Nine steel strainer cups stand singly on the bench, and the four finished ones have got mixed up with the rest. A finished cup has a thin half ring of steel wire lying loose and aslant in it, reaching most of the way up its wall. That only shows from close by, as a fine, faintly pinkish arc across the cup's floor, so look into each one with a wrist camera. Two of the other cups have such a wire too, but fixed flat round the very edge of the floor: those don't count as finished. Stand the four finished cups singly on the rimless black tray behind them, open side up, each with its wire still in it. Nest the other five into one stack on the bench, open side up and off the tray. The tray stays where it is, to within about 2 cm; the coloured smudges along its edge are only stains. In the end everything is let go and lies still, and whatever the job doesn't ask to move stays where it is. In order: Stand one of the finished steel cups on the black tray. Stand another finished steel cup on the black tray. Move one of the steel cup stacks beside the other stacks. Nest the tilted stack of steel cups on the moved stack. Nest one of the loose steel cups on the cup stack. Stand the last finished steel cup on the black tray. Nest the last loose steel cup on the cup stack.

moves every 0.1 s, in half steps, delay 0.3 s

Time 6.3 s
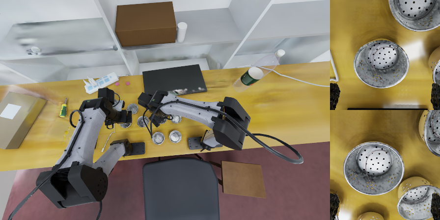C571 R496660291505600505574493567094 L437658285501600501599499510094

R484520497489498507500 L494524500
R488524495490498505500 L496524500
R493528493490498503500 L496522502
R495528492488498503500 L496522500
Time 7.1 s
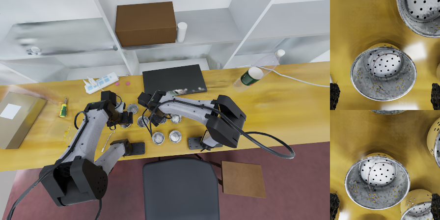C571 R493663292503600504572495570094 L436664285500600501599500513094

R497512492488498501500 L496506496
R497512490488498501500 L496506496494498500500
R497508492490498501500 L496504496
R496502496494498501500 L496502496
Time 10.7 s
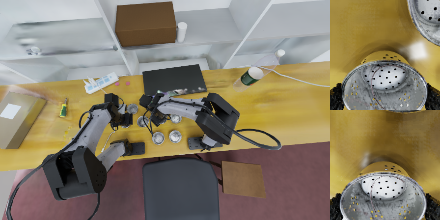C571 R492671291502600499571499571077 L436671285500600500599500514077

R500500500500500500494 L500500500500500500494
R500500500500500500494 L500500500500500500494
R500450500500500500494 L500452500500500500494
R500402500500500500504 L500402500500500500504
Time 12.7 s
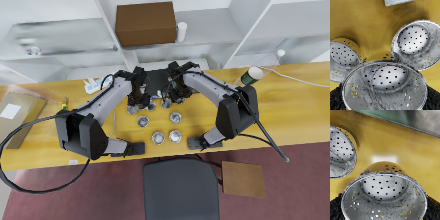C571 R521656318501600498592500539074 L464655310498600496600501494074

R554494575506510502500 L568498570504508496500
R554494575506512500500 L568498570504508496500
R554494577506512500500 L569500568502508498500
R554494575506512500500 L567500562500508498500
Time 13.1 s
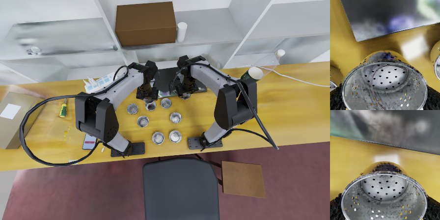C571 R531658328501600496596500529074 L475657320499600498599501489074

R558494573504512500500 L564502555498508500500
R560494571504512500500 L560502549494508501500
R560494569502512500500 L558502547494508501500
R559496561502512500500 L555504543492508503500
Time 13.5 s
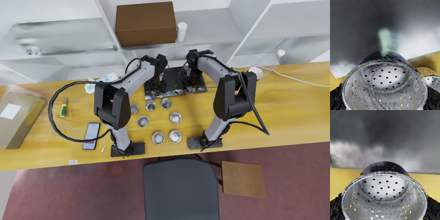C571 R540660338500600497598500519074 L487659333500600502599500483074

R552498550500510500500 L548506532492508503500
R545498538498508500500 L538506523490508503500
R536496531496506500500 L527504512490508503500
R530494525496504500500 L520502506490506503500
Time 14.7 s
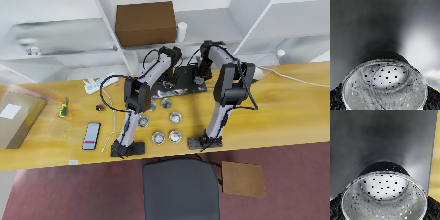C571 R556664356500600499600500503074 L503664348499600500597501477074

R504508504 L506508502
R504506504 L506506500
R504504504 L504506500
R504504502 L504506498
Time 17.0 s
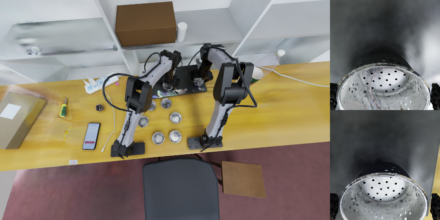C571 R556667356500600498600500505093 L503668347498600498597501475094

R466462431494490500500 L459466438494498503500
R454484400490486499500 L440500407487498507500
R444482397496482500500 L448486421
R441478411502482500500 L460468447513498491500
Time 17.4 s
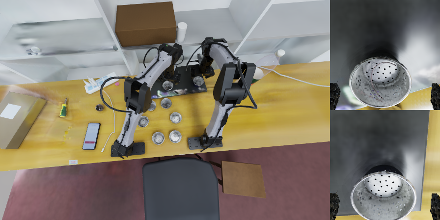C571 R556661358500600501600500505093 L503660348500600502597500475094

R444478421508482501500 L464466455517498489500
R446482427508484501500 L462474453515496491500
R446486425508484501500 L460482449513498493500
R446488425508486501500 L456486446510496495500
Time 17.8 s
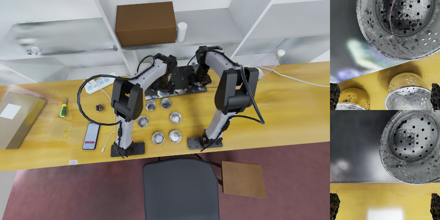C571 R548660340500600494599500515093 L493661330496600494597502475094

R448490425508486501500 L454486444510496495500
R448490423508488501500 L452486444510496495500
R450492424508488503500 L450488444508496495500
R450494422506488502500 L450490444508496495500
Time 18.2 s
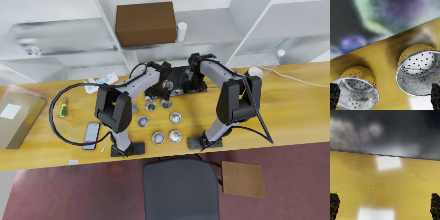C571 R539660328501600495597500525093 L487661319497600495597502475094

R450494422506488502500 L449492442508496495500
R450496422506490502500 L449492440508496497500
R450496420506490502500 L449492438508496497500
R452498420506492502500 L451494438506496497500
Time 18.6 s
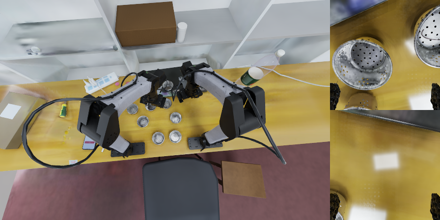C571 R532660318501600496594500533093 L480660309497600496597501476094

R454498420504492502500 L449498438506496497500
R458500422504492502500 L449500438504496498500
R464502429504494502500 L455502442
R471502437504496502500 L460502449
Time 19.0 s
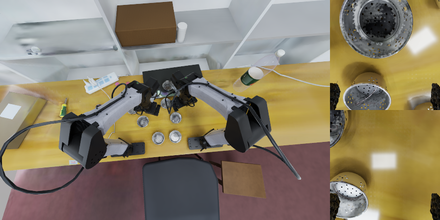C571 R524660306502600497591500542093 L472660298498600497597501476094

R476502450 L464504455
R481500458504500502500 L467504459
R490508471 L474512470
R499516482 L480518478
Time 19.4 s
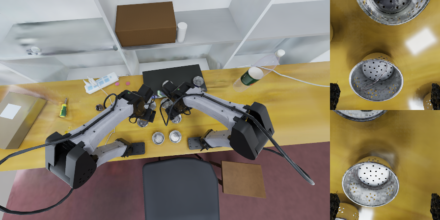C571 R517660295502600497587499549093 L467660290500600500597500477094

R505520488502504504500 L483522483
R503518492 L489522489
R500518494 L492522495
R500520494 L494524500
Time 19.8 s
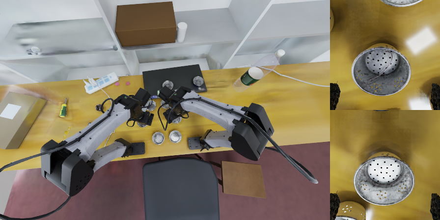C571 R515662292503600498587499549093 L464661286499600499597500477094

R503520492 L494522501
R505516490 L494518500
R503512490 L494512500
R505510490 L492510499
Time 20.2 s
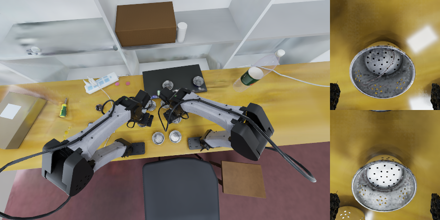C571 R515664292501600499587499549093 L464664285499600499597501477094

R505508490 L492508497
R507508489 L492508497
R507508489 L492506497
R505506490 L496504500
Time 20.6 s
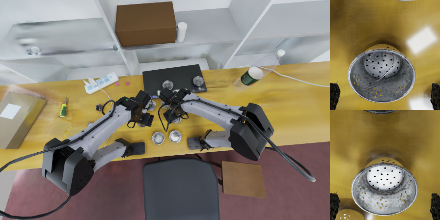C571 R514665292501600499587500549093 L464665286500600499597500477094

R500500494
R496496498
R496496498
R496496498
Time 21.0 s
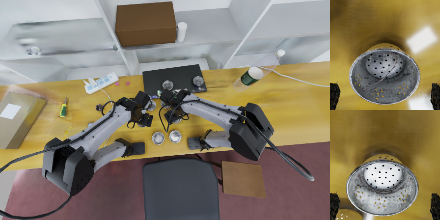C571 R516666291502600498588499548093 L463666285499600499598500478094

R498496498
hold
hold
hold
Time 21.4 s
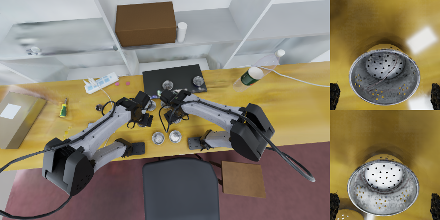C571 R515666291501600499588500548093 L463666286499600499598500478094

hold
R500510500 L500508500
R500516500 L500514500
R500518500 L500516502
R498520502 L502516504
R496522502 L502516504
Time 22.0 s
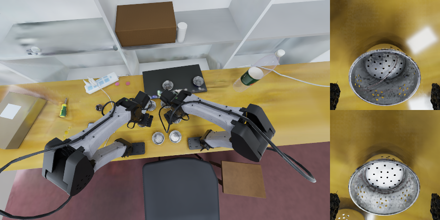C571 R515666291501600499588500548093 L463666285499600499598500478094

R496524502 L502520504
R498526502 L502522502
R498522504 L502518504
R498518502 L502512502
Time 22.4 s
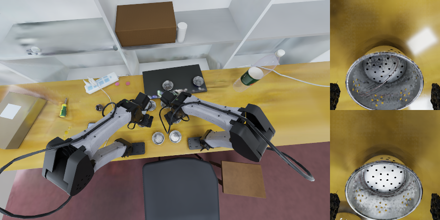C571 R516668291500600499588500548093 L463668285500600500598500478094

R498514502 L502506502
R500512502 L500506502
R502512500 L500506500
R502512500 L500506500
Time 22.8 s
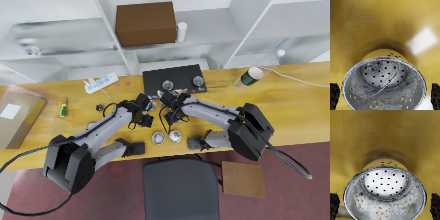C571 R515670291499600500587501549093 L463670286500600500598500478094

R502510500 L500504498
R502504500 L500502500
hold
hold
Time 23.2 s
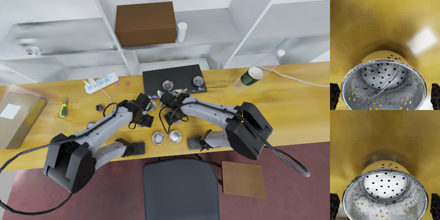C571 R515671291500600499587500549093 L463671286500600499598500478094

hold
hold
hold
R502500500500500498494 L500500500500500500494
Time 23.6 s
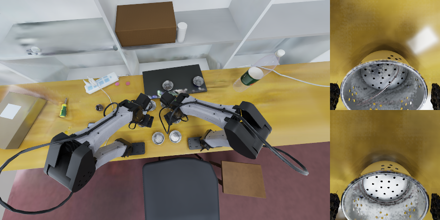C571 R515671291501600499587500549093 L463671285500600499598500478094

R500500500500500498494 L500500500500500500494
R502500500500500498488 L500500500500500500488
R500500500500500500488 L500500500500498500488
R500500500502500500488 L500500500500500500488
R500500500500500500488 L500500500500500500488
R500500500500500500488 L500500500500500500488
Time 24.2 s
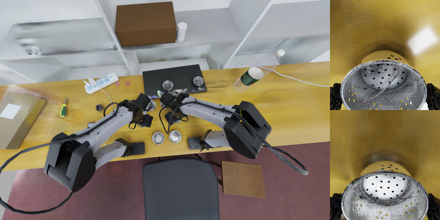C571 R515671291501600499587500549081 L463671285500600499597500478081

R500500500500500500494 L500500500500500500488
R500500500500500500494 L500500500500500500494
R500500500500500500494 L500500500500500500494
R500500500500500500504 L500470500500500500494
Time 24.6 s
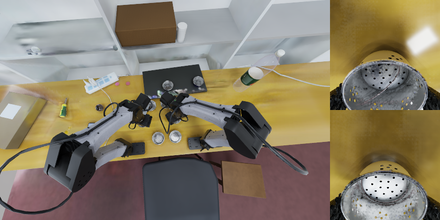C571 R515671291501600499587500549074 L463671285500600499597500478074

L500440500500500500504
L500416500
R500466500 L504404526502498498500
R500432500 L506406543498496500500
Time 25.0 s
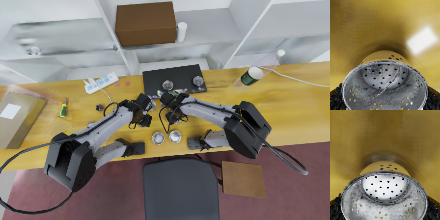C571 R515671291501600499587500549074 L463670286499600499597500478074

R499418494502496500500 L507438559494496503500
R497414486502490502500 L509472563492498505500
R506428474500488498500 L507494559490500505500
R509446459498484496500 L509498563492500503500
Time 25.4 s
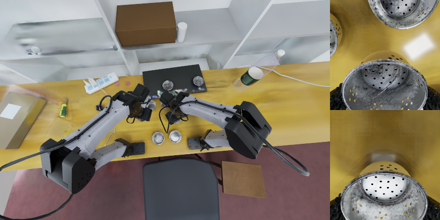C571 R515668291501600498587500549074 L466657294502600504598499480074

R508456451500484496500 L514492575
R506460448500484498500 L516492576498500500500
R504468448502484498500 L518494578
R506474446500486498500 L518494578500500500500
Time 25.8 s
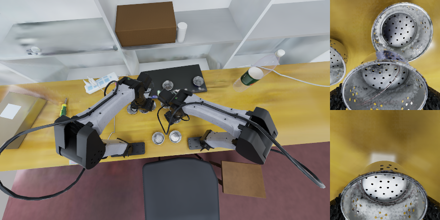C571 R514660288500600499585500553074 L468657306500600500598500482074

R506480446500488498500 L516496578
R511484445500490498500 L516496576498498502500
R513488443500490498500 L514496575
R515490445500490496500 L514498571
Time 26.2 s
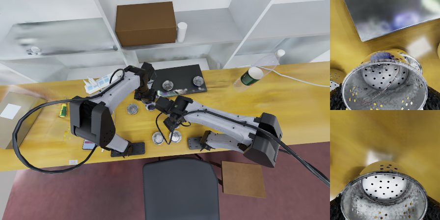C571 R512656280500600499578501562074 L471657320500600501599500483074

R514490449500492496500 L511504563494498501500
R514492455502494498500 L506508551494498501500
R515494459502494498500 L505512541492498501500
R515492467502496498500 L503510530492500503500
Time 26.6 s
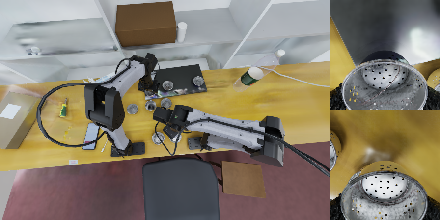C571 R511655271500600499573501569074 L475658334501600502599500485074

R512492477 L502506522494500501500
R513502487 L500510506494500501500
R515510493 L496512496494500501500
R514514497 L497516494494500501500
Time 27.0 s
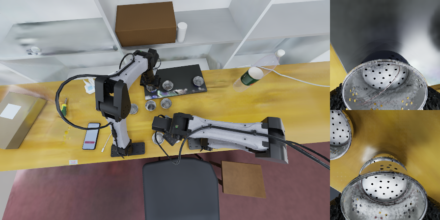C571 R511655264500600499569501573074 L477661344500600502599500486074

R506512500 L497520494494500501500
R496510502 L497526494494500501500
R494512503501498506500 L497528494
R494512503501498506500 L496530496
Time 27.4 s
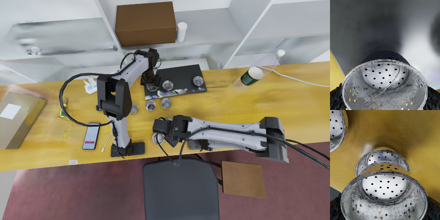C571 R514657263503600498570499572074 L477662344500600502599500486074

R494508503 L498524498
R494502503 L498518498
R494498503 L498512498
R496498504 L498512498
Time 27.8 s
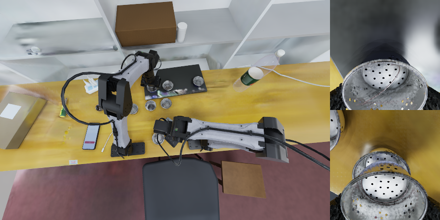C571 R514660263503600498570499572074 L476664344500600500599500486074

R496498504 L498510498
R498498504 L498510498
R498498502 L498510498
L498508496
L500504498
